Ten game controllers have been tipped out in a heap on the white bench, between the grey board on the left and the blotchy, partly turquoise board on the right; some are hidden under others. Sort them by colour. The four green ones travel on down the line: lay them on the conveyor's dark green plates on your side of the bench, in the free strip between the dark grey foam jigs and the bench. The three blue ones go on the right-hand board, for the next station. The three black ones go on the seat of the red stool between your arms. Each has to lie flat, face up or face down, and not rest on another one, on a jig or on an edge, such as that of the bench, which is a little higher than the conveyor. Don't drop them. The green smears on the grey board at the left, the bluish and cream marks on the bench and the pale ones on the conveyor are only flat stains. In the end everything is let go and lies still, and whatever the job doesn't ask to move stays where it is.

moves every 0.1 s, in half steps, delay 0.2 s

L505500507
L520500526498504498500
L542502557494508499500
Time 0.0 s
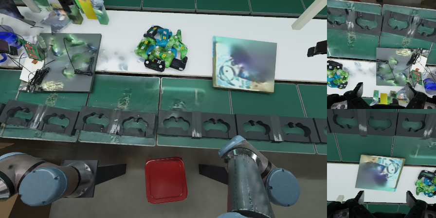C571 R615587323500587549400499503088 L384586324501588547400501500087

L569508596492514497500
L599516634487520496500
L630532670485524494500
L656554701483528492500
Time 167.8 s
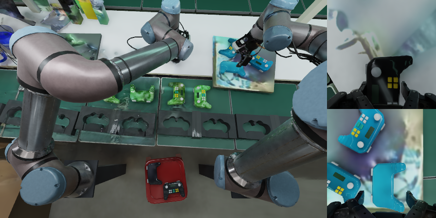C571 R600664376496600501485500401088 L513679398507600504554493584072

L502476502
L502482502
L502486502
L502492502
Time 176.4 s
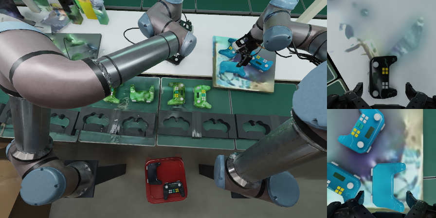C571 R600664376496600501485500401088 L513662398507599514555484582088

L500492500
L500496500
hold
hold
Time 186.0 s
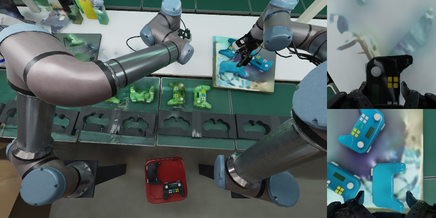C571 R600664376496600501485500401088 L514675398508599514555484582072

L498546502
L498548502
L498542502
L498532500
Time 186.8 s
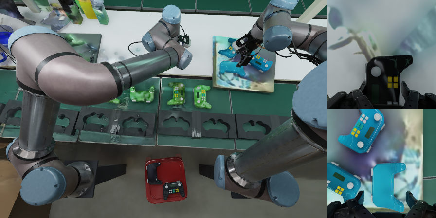C571 R600664376496600501485500401088 L514683399507599514555484582072

L498506500498500500515
L498504500498500500515
L498502500500500500515
L498500502500498500515
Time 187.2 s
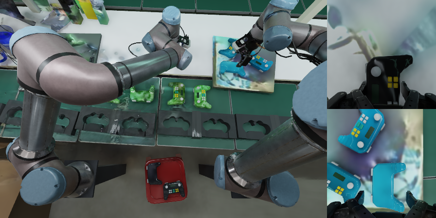C571 R600664376496600501485500401088 L514685399507599514555485582072

hold
hold
hold
hold
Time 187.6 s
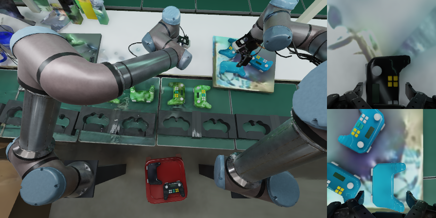C571 R600664376496600501485500401088 L514685399507599514555485582087

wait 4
L502488498
L499476496
L499464494
L499452494
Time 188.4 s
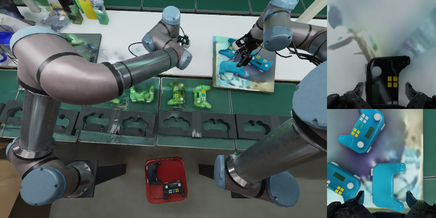C571 R600664376496600501485500401088 L513685399507599514554485583087

L499448494
L501454496
L501454496
L501454496
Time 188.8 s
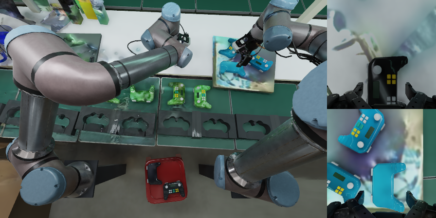C571 R600664376496600501485500401088 L513680398507599514554485583087

L501450496
L501448496
L502446498
L502450498
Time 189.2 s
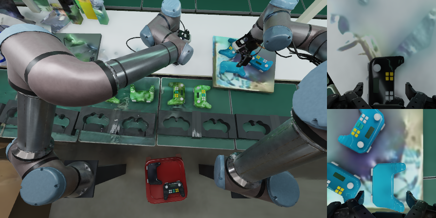C571 R600664376496600501485500401088 L513675398507599514554485583087

L502450498
L502450498
L502448498
L502446498
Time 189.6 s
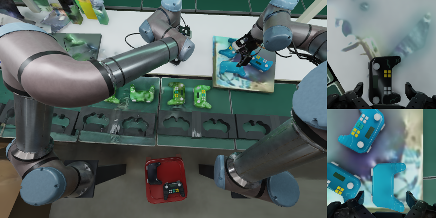C571 R600664376496600501485500401088 L513670398507599514554485583087

L502446498
L504454497
L504466497
L504478497
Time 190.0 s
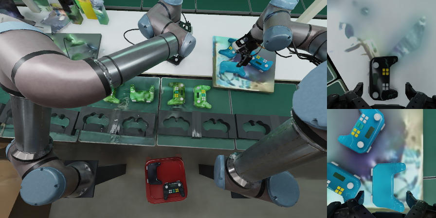C571 R600664376496600501485500401088 L513664398507599514554485583087

L502486498
L502490500
L502494500
L502496500
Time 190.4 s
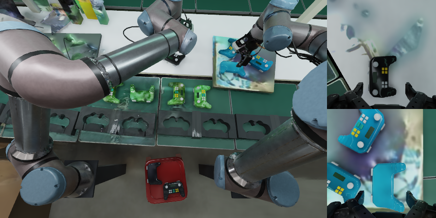C571 R600664376496600501485500401088 L513661398507599514554485583087

hold
hold
hold
hold
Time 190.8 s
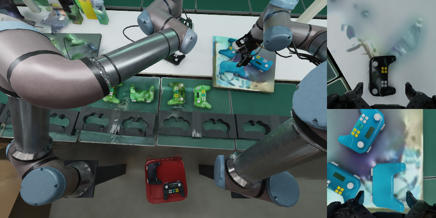C571 R600664376496600501485500401088 L513660398507599514554485583087

L500524498
L497564494497502496500
L495586493
L495582493
L493562495
L494538497
L494524499
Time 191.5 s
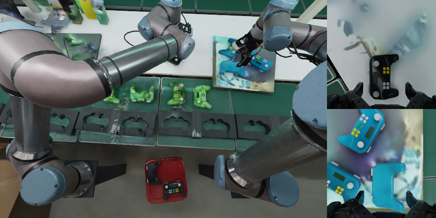C571 R600664376496600501485500401088 L513667397508599513555484582087

L496514501
L496506501
hold
L500496500
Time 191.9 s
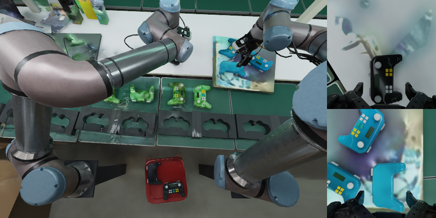C571 R600664376496600501485500401088 L513671397509599513555484582087

L500494500
L500494500
L502494502
L502492502
L502494502
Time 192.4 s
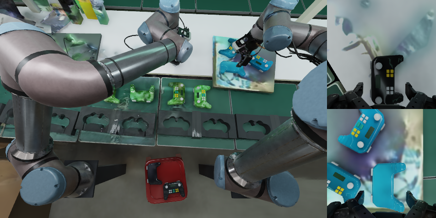C571 R600664376496600501485500401088 L512672397508599512555485582087

L502496502
hold
hold
hold
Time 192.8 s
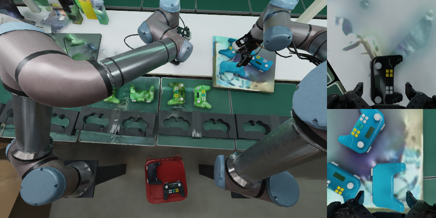C571 R600664376496600501485500401088 L513671397508599513555485582087

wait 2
L502512502496502501500
L503524504490502501500
L503536508486502502500
L501540506486500502500
L501544506488500502500
L501546504492500501500
L501550504
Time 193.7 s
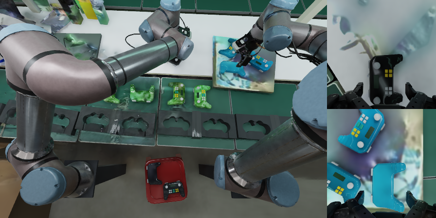C571 R600664376496600501485500401088 L513673398508599509555488582087

L501550504
L501552504
L501552504
L500550502
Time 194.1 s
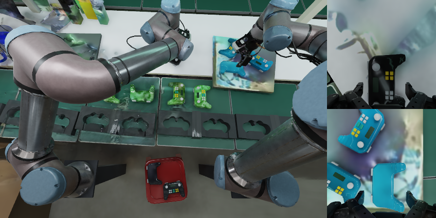C571 R600664376496600501485500401088 L514678398508599507555490583087

L498540500
L498530498
L496522499
L496516499
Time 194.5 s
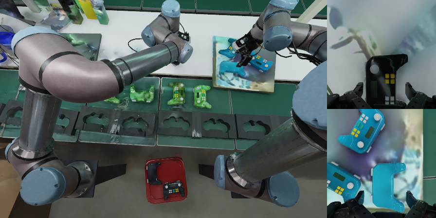C571 R600664376496600501485500401088 L514682399508599507555490583087

L496512499498500502460
L498508500500500502460
L498502500500500500460
hold
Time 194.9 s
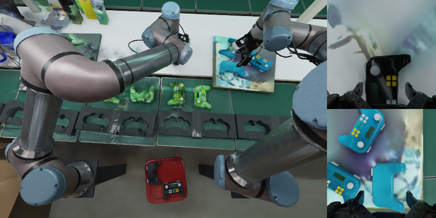C571 R600664376496600501485500401088 L514684399508599506556490583087

L500496500500500500460
L500496500500500500460
L500496500500500500460
L500496500500500500460
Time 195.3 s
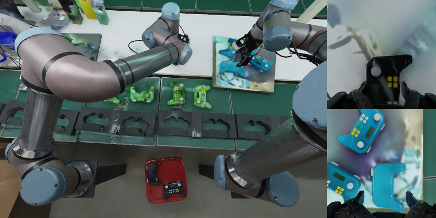C571 R600664376496600501485500401088 L514685399508600506556491583072

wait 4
L500484500
L500472500
L500460500
L502452502
L504446503
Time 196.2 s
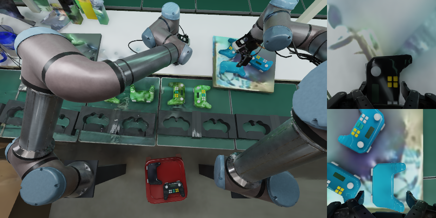C571 R600664376496600501485500401088 L514685398507600506556491583072

L504444503
L503442504
L502444502
L502456502
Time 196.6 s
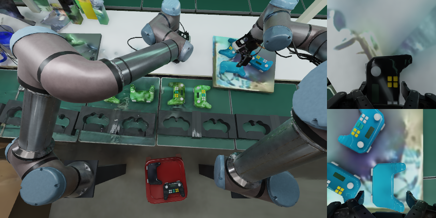C571 R600664376496600501485500401088 L514680398507600505556491583072

L502466502
L502476502
L504484501
L504486503
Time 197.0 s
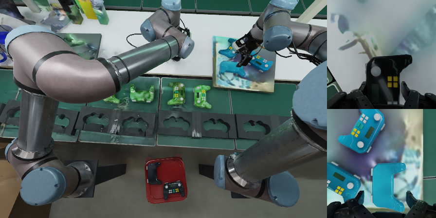C571 R600664376496600501485500401088 L514675398507600505556491583072

L504488503
L504490501
L502492502
L502496500
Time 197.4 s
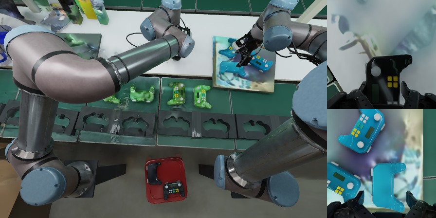C571 R600664376496600501485500401088 L514674398507600506556491583072

hold
hold
hold
hold
